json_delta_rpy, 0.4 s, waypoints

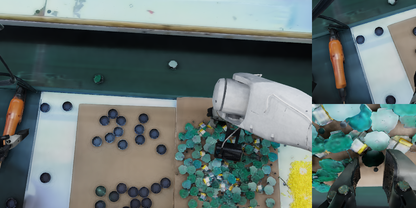R 432 -192 18, 0 -5 -100, 10 99 -5, 27. L 356 348 210, 77 -22 -60, -29 -96 -3, 120. Camera 229 -13 928, 25 2 -97, 7 -100 0

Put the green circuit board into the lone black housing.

{"right": {"position": {"x": 0.4, "y": 0.6, "z": -3.6}, "rotation": {"roll": 0.0, "pitch": 0.0, "yaw": 0.5}, "grip": 0.09}}
